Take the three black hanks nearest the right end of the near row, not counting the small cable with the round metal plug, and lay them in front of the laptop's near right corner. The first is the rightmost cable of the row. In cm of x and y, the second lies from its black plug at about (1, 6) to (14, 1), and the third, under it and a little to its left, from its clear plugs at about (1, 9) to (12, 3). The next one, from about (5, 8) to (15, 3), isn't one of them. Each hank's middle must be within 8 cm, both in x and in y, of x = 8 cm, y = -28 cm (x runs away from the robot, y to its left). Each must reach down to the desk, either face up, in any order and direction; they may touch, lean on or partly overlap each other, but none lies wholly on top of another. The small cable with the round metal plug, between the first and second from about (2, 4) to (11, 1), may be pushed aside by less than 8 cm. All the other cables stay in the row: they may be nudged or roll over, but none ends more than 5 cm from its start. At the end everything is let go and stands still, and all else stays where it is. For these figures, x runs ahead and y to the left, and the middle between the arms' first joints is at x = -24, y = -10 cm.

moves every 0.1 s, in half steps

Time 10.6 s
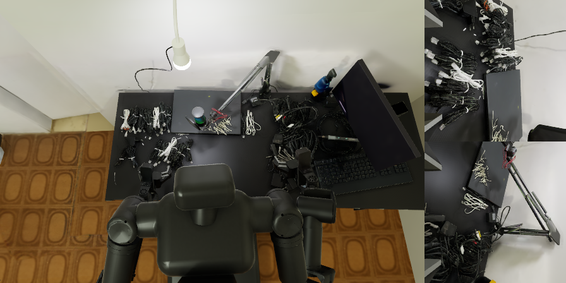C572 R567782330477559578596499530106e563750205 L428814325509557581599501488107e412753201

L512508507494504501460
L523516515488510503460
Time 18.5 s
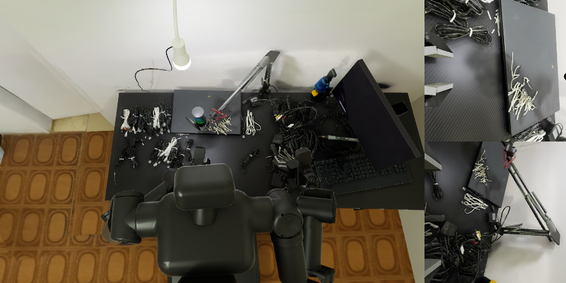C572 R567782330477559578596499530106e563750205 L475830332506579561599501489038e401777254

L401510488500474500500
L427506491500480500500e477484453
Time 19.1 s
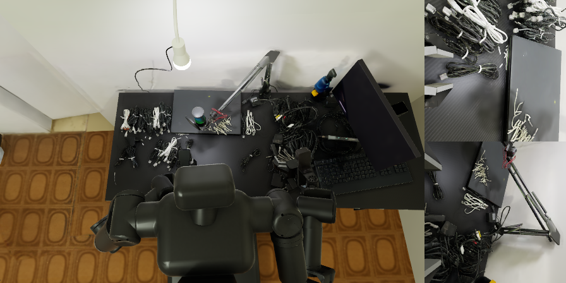C572 R567782330477559578596499530106e563750205 L461831331498579561600501502038e396773246

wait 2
L498512510
L499526521
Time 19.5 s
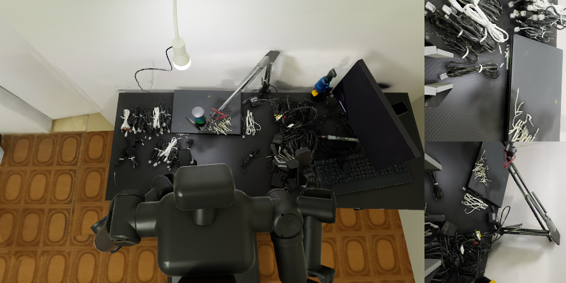C572 R567782330477559578596499530106e563750205 L461833331498579561600500502038e397774246

L497536530500502500500
L498538532
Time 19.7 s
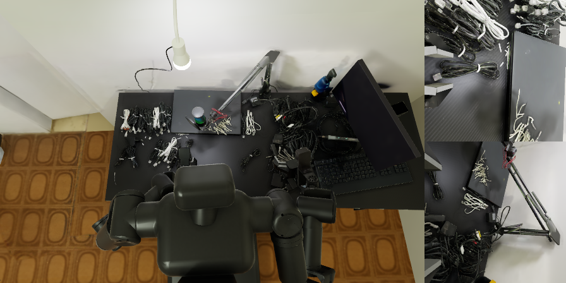C572 R567782330477559578596499530106e563750205 L461837334499579561600500501038e398774248

L497534526
L500530518
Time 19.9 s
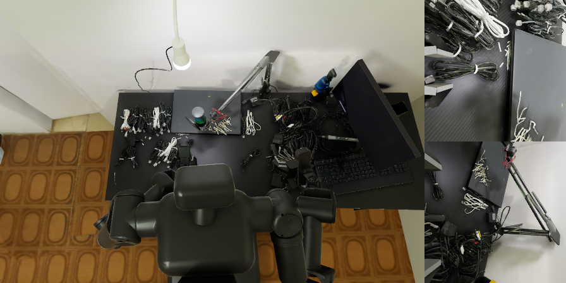C572 R567782330477559578596499530106e563750205 L461840337499579561600500501038e399775249

L501516511503500501462
L500504504503500501462
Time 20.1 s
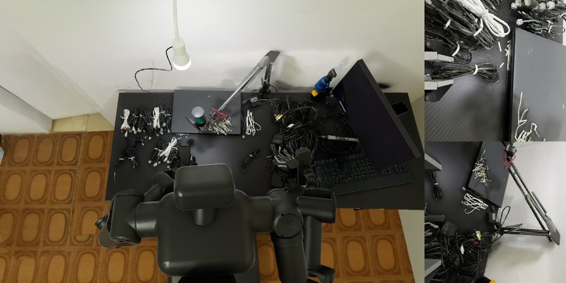C572 R567782330477559578596499530106e563750205 L460841338499579562600500502026e399775250

L503500501500502500475
L503500501500502500475
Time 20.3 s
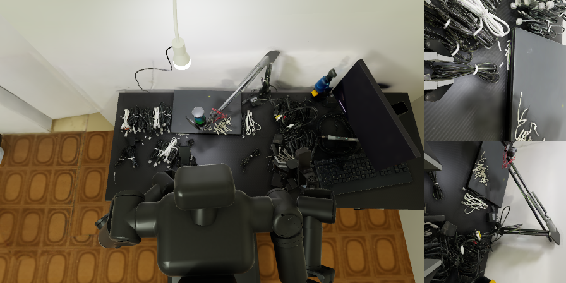C572 R567782330477559578596499530106e563750205 L460841338499579562600501501025e399775250

L501492497500500500475
L502484495
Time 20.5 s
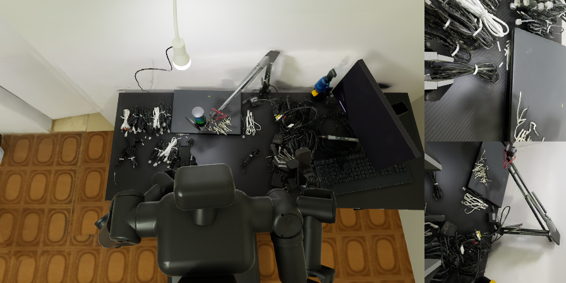C572 R567782330477559578596499530106e563750205 L461840337499579562600501501025e399775250

L502472490
L499462489
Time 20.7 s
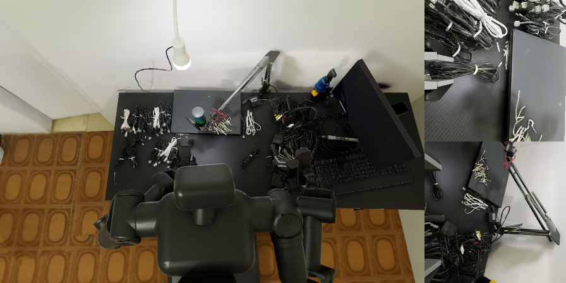C572 R567782330477559578596499530106e563750205 L461837336499579562600501501025e398775249

L500462491
L499466494
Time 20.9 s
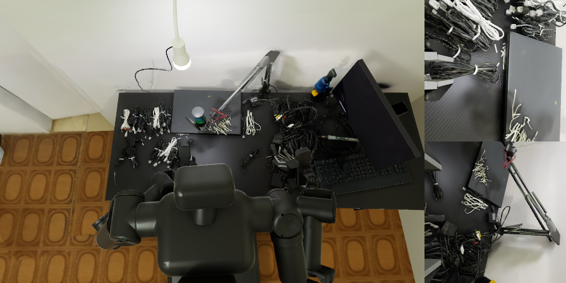C572 R567782330477559578596499530106e563750205 L461834335499579562600501501025e397774249

L499480498
L500492500
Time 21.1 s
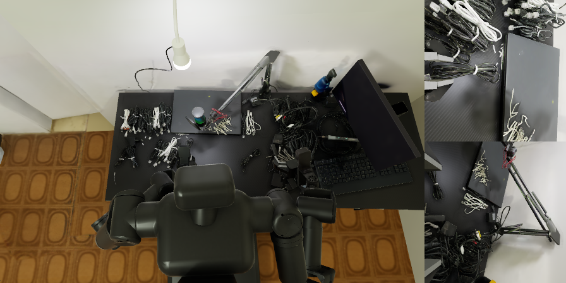C572 R567782330477559578596499530106e563750205 L461832335499579562600500501025e397774249

hold
hold
L520498499500508500490
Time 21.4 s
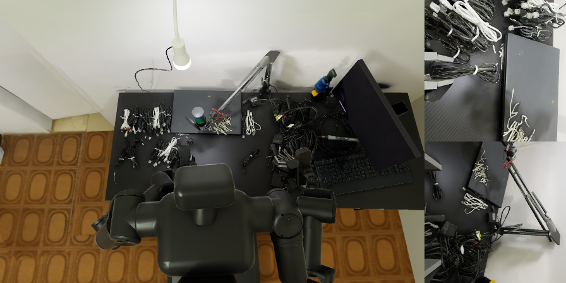C572 R567782330477559578596499530106e563750205 L461832335499579562600501500025e397774249

L542498500500516500490
L580494504500530500490
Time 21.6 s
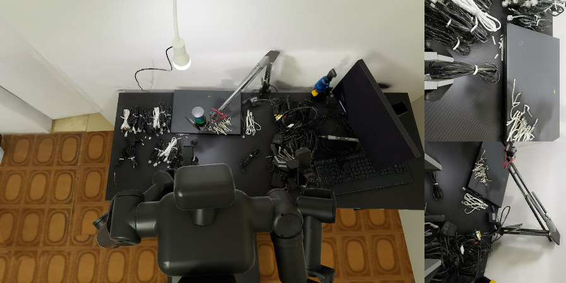C572 R567782330477559578596499530106e563750205 L467832334504579561600501493025e398775251

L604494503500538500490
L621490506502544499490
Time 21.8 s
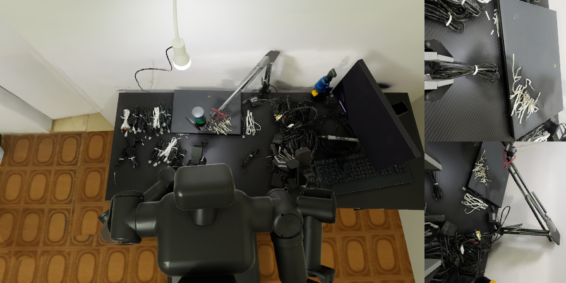C572 R567782330477559578596499530106e563750205 L478832334513579559598500478025e402777257

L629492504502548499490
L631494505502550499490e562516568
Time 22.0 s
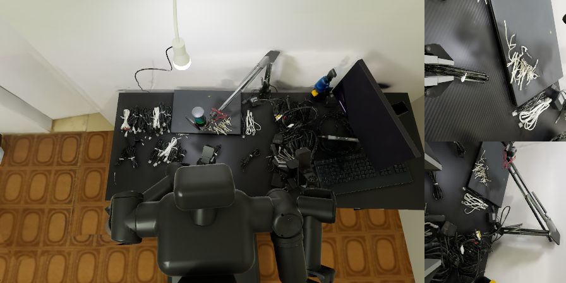C572 R567782330477559578596499530106e563750205 L492831334524579556592500461008e407779263

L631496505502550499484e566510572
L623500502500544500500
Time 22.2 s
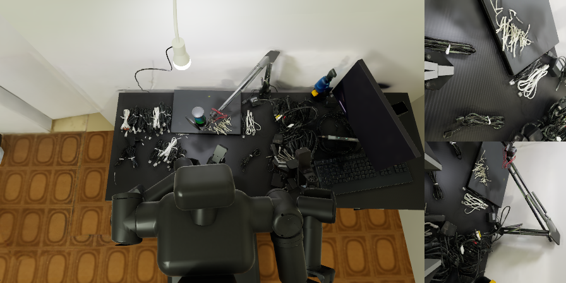C572 R567782330477559578596499530106e563750205 L505831334534579551584499445000e414780270

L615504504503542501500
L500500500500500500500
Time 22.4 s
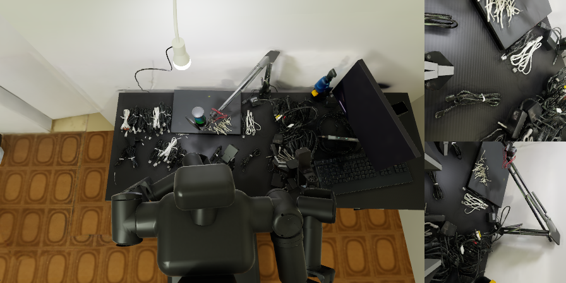C572 R567782330477559578596499530106e563750205 L513831334539579548578499437000e418779276

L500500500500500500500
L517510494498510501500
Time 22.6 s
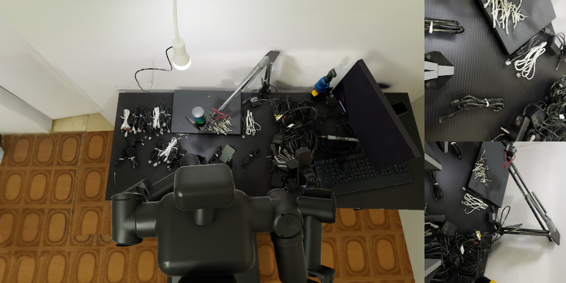C572 R567782330477559578596499530106e563750205 L513832333539579547578499437000e417779275

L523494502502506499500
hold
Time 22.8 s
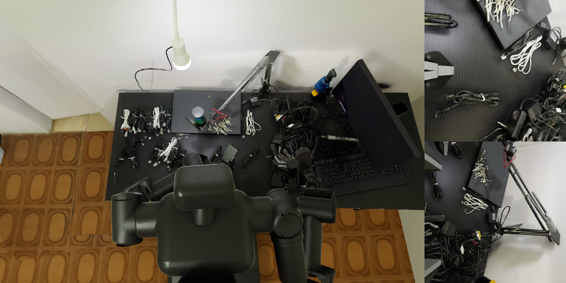C572 R567782330477559578596499530106e563750205 L514832334540579547577499436000e418779276

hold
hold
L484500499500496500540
